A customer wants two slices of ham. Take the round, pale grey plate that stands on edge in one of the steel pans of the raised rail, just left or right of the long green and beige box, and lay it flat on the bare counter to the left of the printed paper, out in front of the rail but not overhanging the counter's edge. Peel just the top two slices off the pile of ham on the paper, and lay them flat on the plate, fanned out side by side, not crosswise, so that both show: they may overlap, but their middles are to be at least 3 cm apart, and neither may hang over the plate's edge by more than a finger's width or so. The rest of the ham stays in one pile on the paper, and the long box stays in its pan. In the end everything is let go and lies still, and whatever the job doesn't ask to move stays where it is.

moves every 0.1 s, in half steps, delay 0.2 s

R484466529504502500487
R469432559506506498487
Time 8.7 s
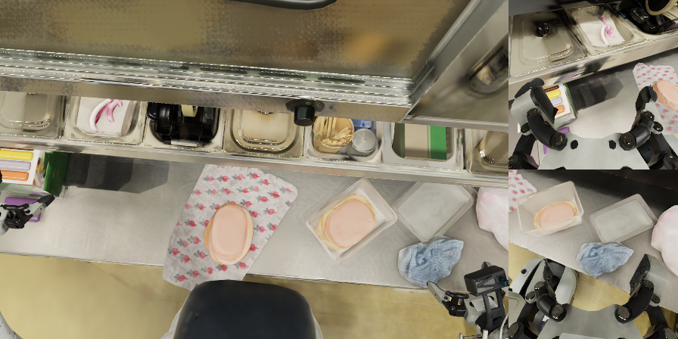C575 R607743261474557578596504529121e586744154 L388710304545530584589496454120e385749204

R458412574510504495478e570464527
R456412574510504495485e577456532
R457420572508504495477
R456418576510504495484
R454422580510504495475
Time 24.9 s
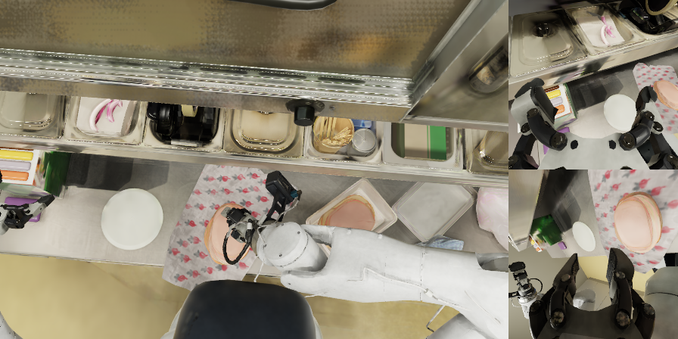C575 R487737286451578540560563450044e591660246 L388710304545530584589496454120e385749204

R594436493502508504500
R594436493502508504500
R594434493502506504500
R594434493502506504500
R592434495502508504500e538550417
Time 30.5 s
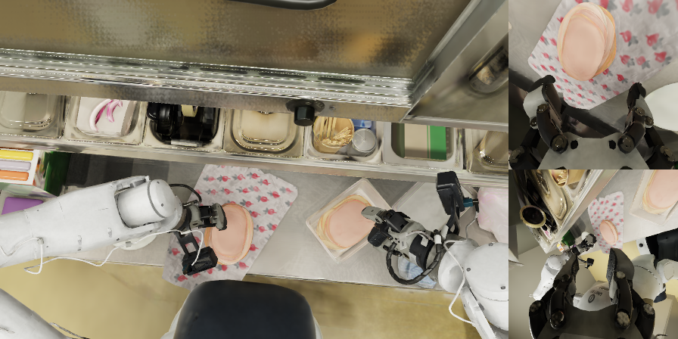C575 R550695279453574548551567445044e612664179 L473759285535594496410532471097e387662256

L529516490508528523494e608450524
L522512496508524521500
L520510496505520516500
L518506497505516512500e564476501
L514506495503512510500e562472495
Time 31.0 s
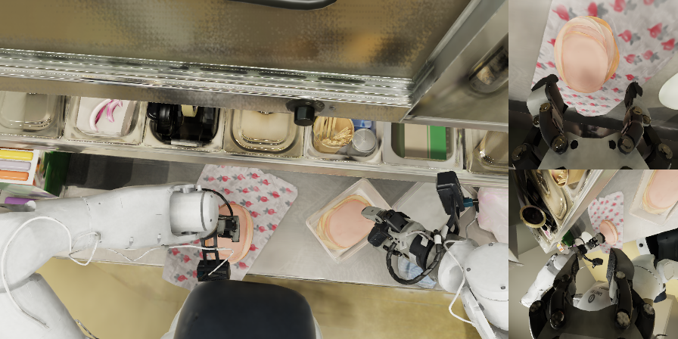C575 R550695279453574548551567445044e612664179 L480764282512599497401512498090e411652264

L508504499505510510500
L510504501503510508500
L510502499502510506500
L512502497502508506500e543484491
L508504495502508506500e543480487
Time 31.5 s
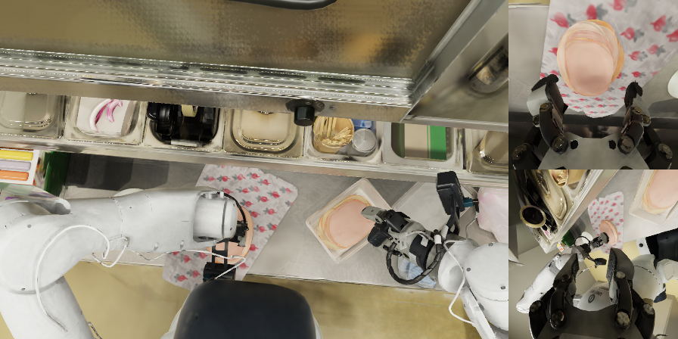C575 R550695279453574548551567445044e612664179 L483765281505600499400505508090e423648264

L502500502502504504500
hold
hold
hold
hold
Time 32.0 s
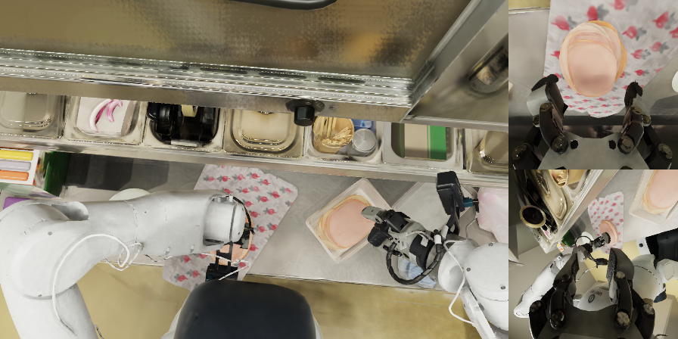C575 R550695279453574548551567445044e612664179 L485766280502600500401502513090e429647263

L505526516500504500500
L508548527
L504546522498504500500
L501530510
L500522500
L500518498
L500514500
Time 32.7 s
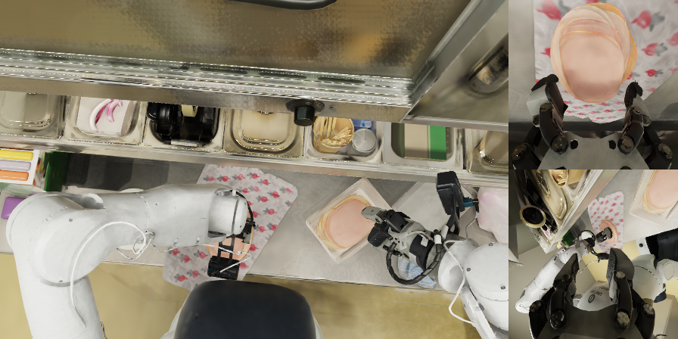C575 R550695279453574548551567445044e612664179 L486773285502600500401502516090e432651267

L500508500500500500477
L500504500500500500477
L500502500500500500485
hold
hold
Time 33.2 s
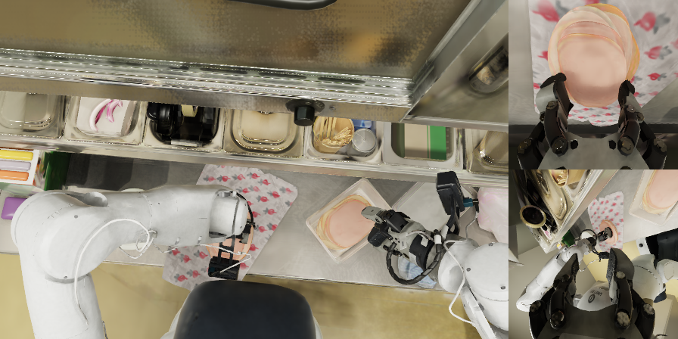C575 R550695279453574548551567445044e612664179 L486775285502600500401502516072e433653268

hold
L500494500500500500506
L500486500
L500460500
L500440500
L502456502e496468474
L502484502e505484488
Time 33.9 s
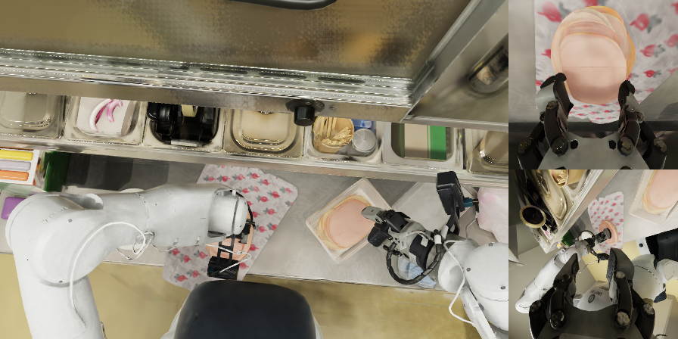C575 R550695279453574548551567445044e612664179 L486771284502600499401502515072e432650266

hold
hold
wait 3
L470502502
L440504507
L429506510
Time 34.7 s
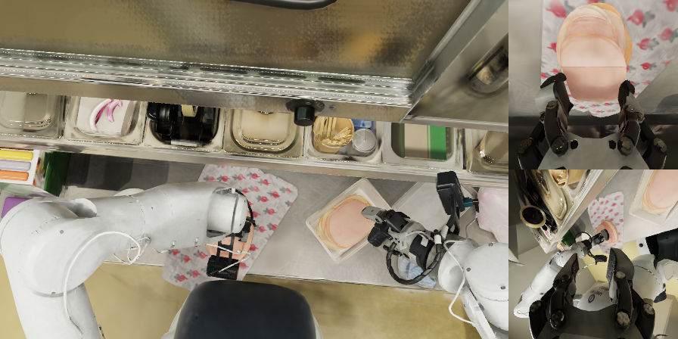C575 R550695279453574548551567445044e612664179 L485767285502600500401502516072e431647263

L428506508
L426506508
L428504508
L428504508
L426506508
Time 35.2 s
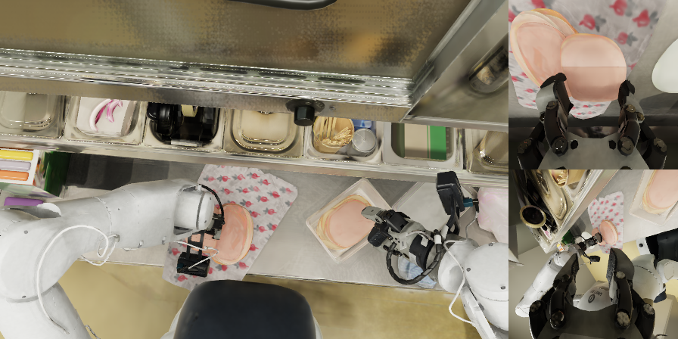C575 R550695279453574548551567445044e612664179 L468769287502600500401502516072e421645261

L428506508
L428506508
L426506508
L428506508
L430506507
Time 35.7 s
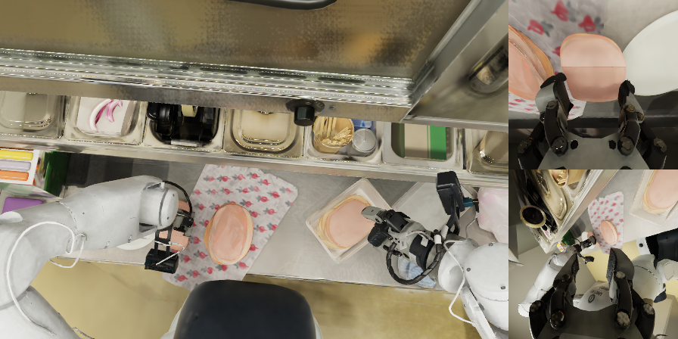C575 R550695279453574548551567445044e612664179 L451770289502600500401502516072e410644257

L433506509
L439506509
L456504507
L468512505
L476520506
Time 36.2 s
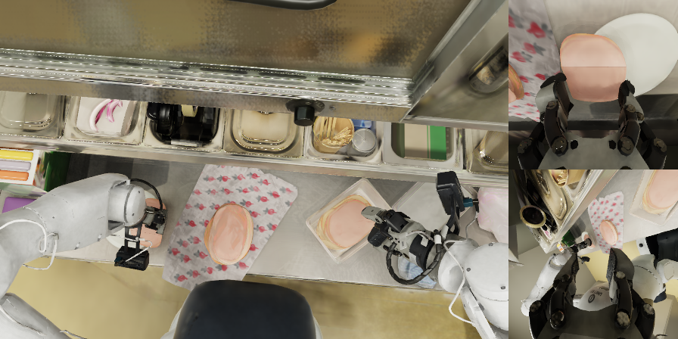C575 R550695279453574548551567445044e612664179 L435772290502600499401502516072e403645253

L480522506
L484520503
L486516503
L488512503
L490510503
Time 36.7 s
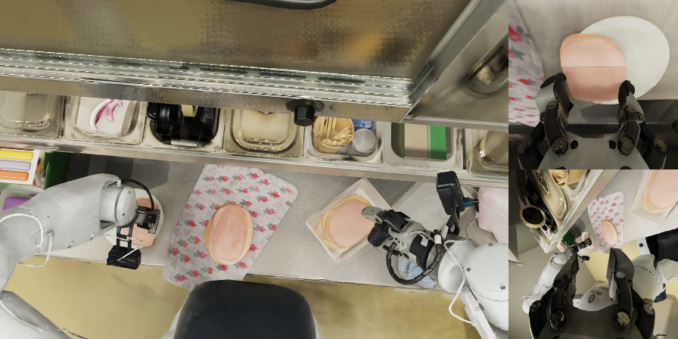C575 R550695279453574548551567445044e612664179 L430776291502600499401502516072e401647254

L492510503
L492510503
L492510503
L492508503
L496504502
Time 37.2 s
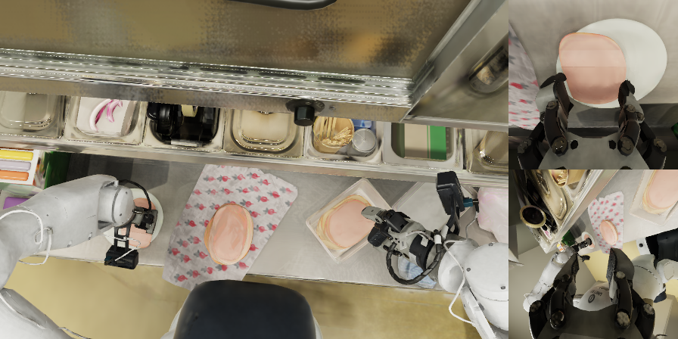C575 R550695279453574548551567445044e612664179 L428778291502600499401502516072e401648255

hold
hold
hold
L500500502502500502517
L500500502502500502517
L502478500500500500512
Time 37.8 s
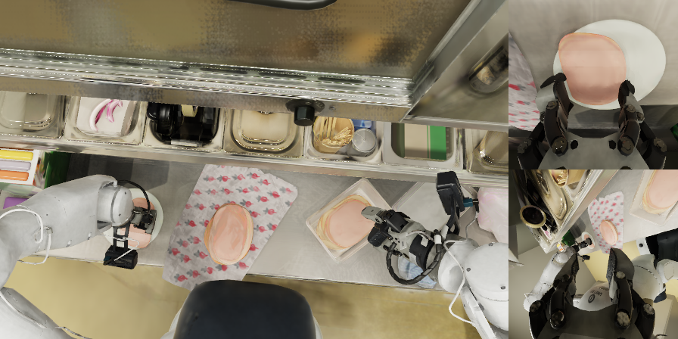C575 R550695279453574548551567445044e612664179 L427779291502600500401502515074e400648255

L502456500
L526450498
L552458492
L544476493
L547488490502500500500
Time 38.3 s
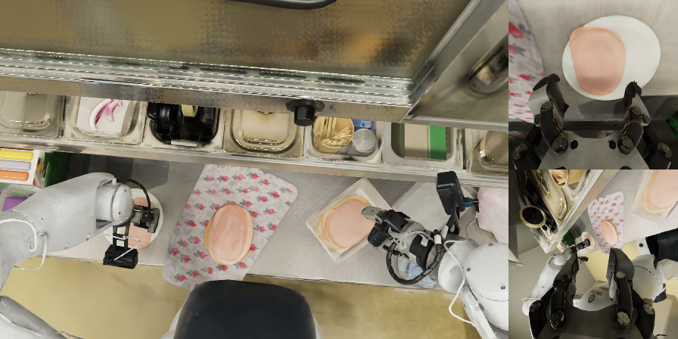C575 R550695279453574548551567445044e612664179 L429773291502600500401502515087e401645252

L561496487
L569498485
L569498485500500502500
L571496482
L569498483
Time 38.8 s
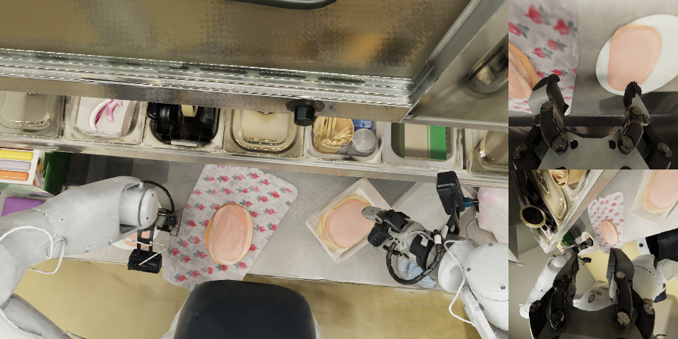C575 R550695279453574548551567445044e612664179 L445769288502600501401502513087e407643253

L569498485500500500500
L571498484
L569496489
L569498487500500502500
L569498487
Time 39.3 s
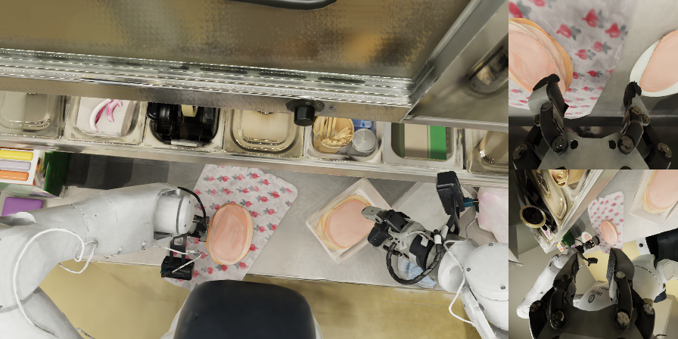C575 R550695279453574548551567445044e612664179 L462768284502600501401502512087e416644258

L563498487500500500500
L540498493e521506510
L532498495
L532500494
L532500494
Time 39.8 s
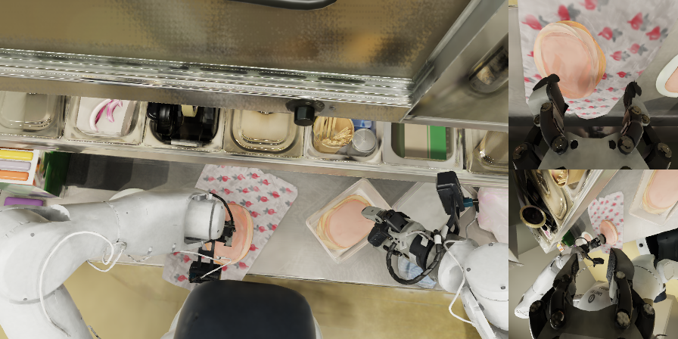C575 R550695279453574548551567445044e612664179 L476767282502600500401502511087e424645261

L526500496502498502500
L522498496
L516500497
L512500497
L510500497e521492492
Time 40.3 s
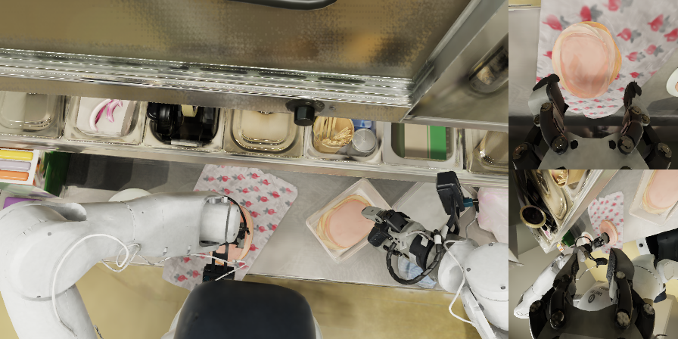C575 R550695279453574548551567445044e612664179 L483767281501600501401501510087e429646262

L512500497e523490492
L508498501
L508498499
L506498500
hold
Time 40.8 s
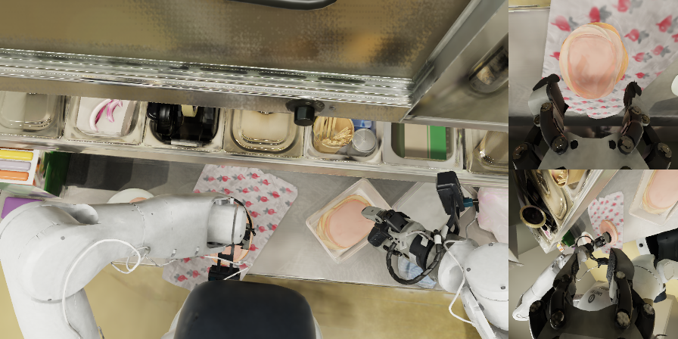C575 R550695279453574548551567445044e612664179 L485767280501600501401501510087e433645262

hold
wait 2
L501524510498500500500
L502546520
L499540514
L498526504
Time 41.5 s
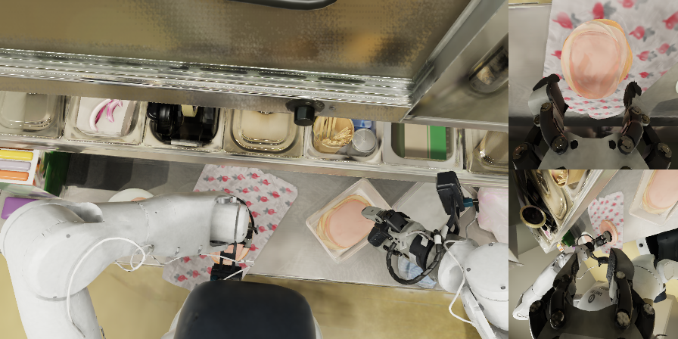C575 R550695279453574548551567445044e612664179 L486770282501600501401501510087e434646263

L498520502
L498518500
L498514500
L498508500498500498479
L498504500498500500479
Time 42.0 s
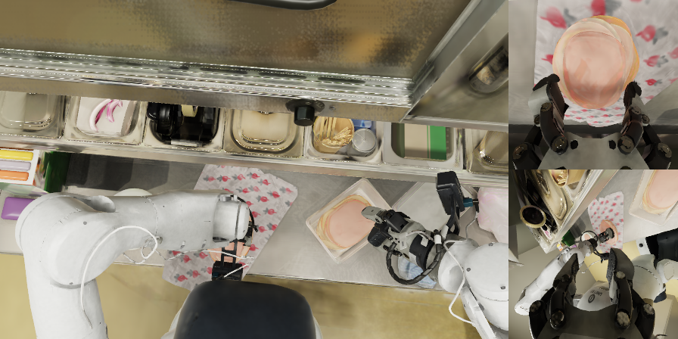C575 R550695279453574548551567445044e612664179 L486775283501600500401501510087e436650266

L498500502500500500486
L500500500500500500495
L500500500500500500495
L500500500500500500495
L500492500500500500505
L500484500
L500462500
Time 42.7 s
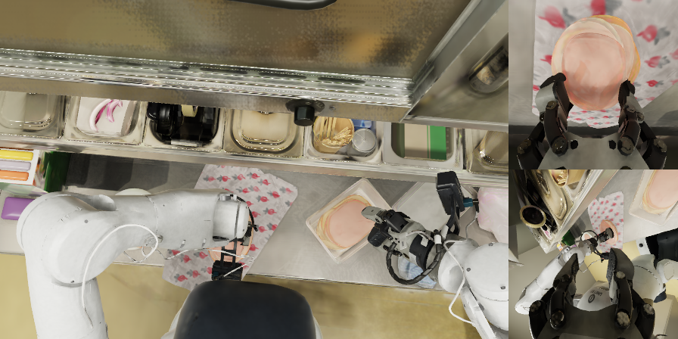C575 R550695279453574548551567445044e612664179 L486776283501600500401501510072e436651266

L500442500
L500458502
L500484504
hold
hold
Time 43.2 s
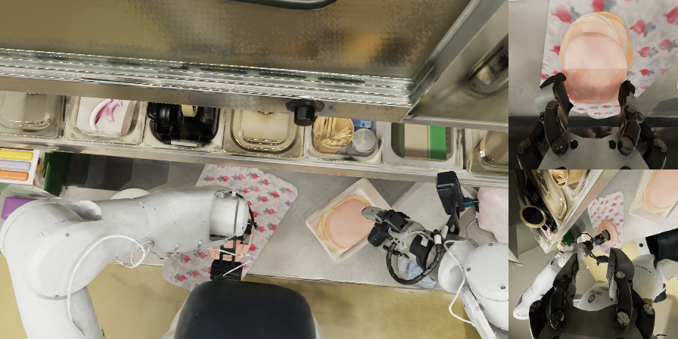C575 R550695279453574548551567445044e612664179 L486768283502600500401502510072e434646263

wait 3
L470502504
L440504509
L428504508
L430504507
L428504508
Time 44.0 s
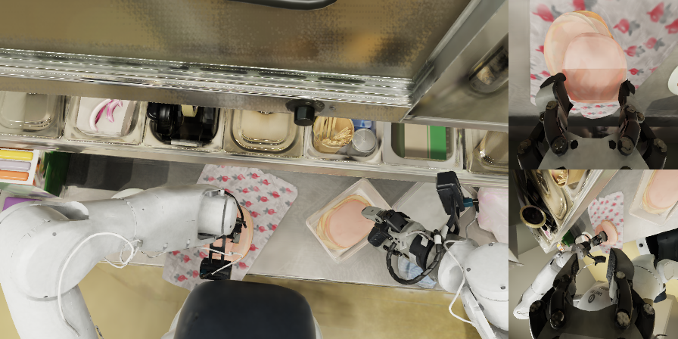C575 R550695279453574548551567445044e612664179 L479768284502600500401502511072e429645262

L431506509
L429506510
L426504508
L430504507
L430504507
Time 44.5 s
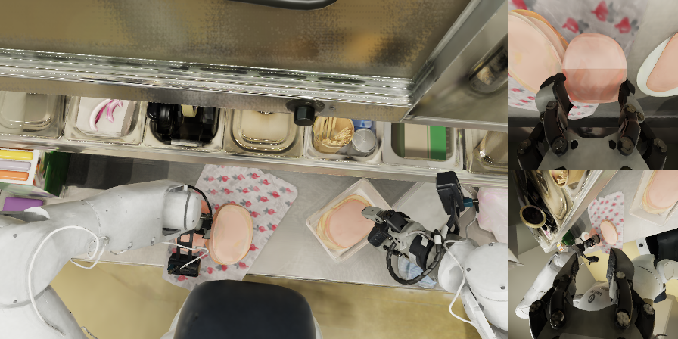C575 R550695279453574548551567445044e612664179 L461769287501600500401501511072e418644259

L429506510
L431504509
L430504507e456504481
L427504510e456504481
L430506507
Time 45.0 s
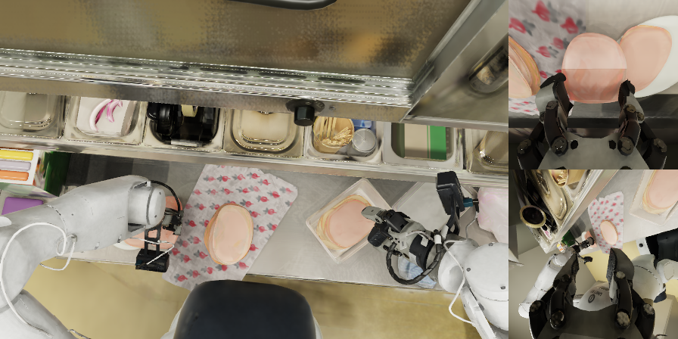C575 R550695279453574548551567445044e612664179 L446770289501600500401501511072e409643255

L431506511
L433504511
L439504511
L456502507
L470512504
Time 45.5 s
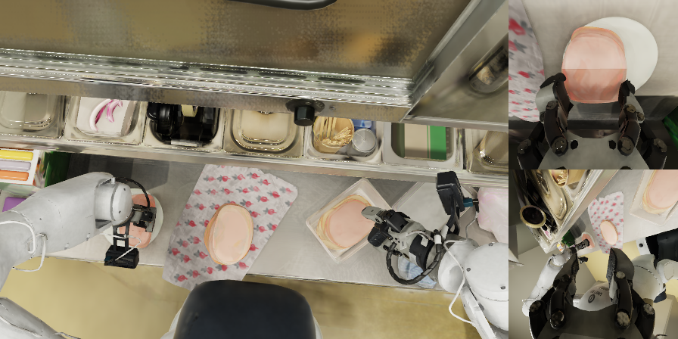C575 R550695279453574548551567445044e612664179 L429772291501600499401502511072e401644251

L478520504
L480522504
L484518503
L486516503
L490514501
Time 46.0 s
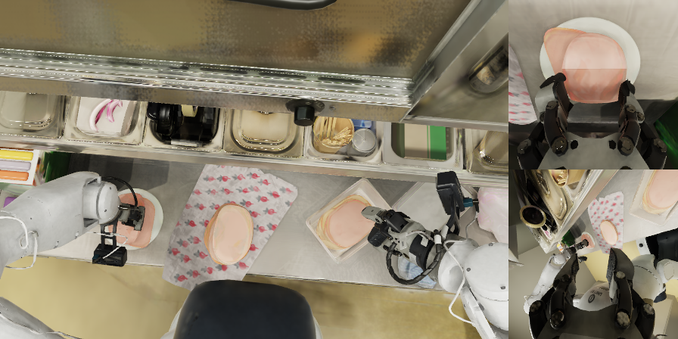C575 R550695279453574548551567445044e612664179 L421775292501600500401501511072e398646251

L490510501
L492510503
L492510503
L492510501
L494508500
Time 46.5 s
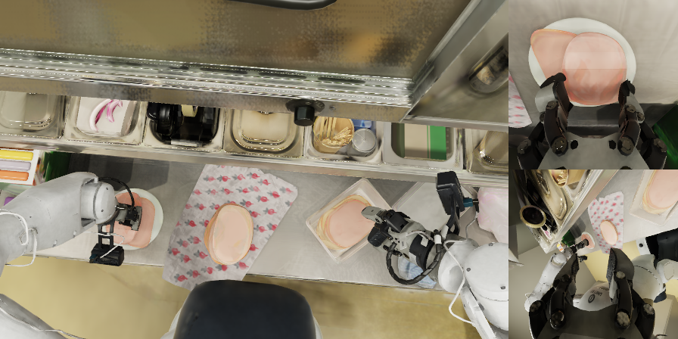C575 R550695279453574548551567445044e612664179 L418777292501600500401501510072e397648252

L496504500
hold
hold
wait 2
L500500502502500500519
L500500502500500500519
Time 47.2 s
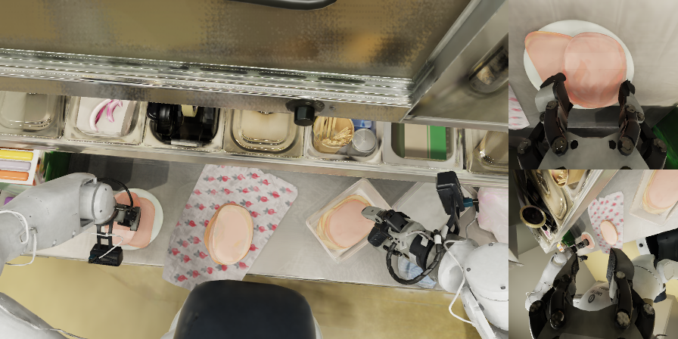C575 R550695279453574548551567445044e612664179 L417779292501600499401501510072e397648253

L500474498500500500514
L502448500
L506416500
L510400497
L512388499
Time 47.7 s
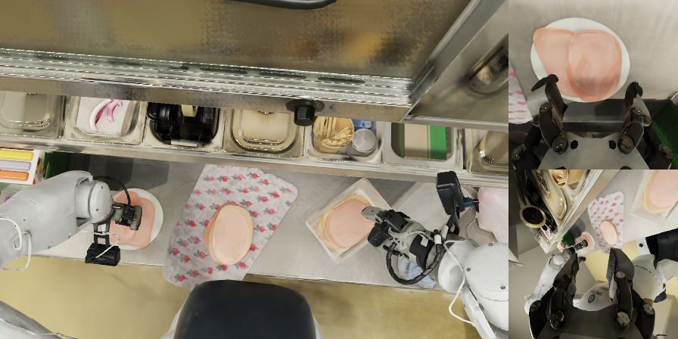C575 R550695279453574548551567445044e612664179 L417772292501600499401502510090e397645248

L514384497
L508426501
L502474504
hold
hold
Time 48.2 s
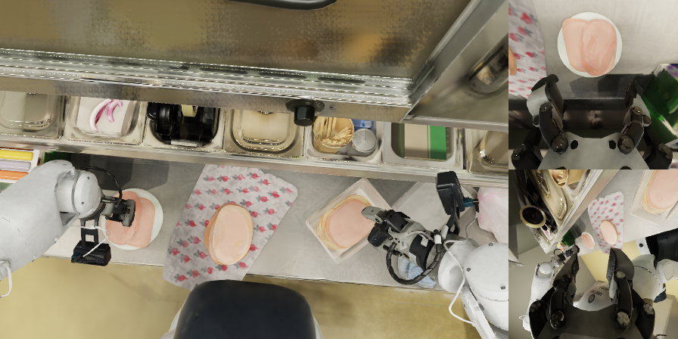C575 R550695279453574548551567445044e612664179 L419750291501600500401501510090e398635234

hold
hold
hold
hold
hold
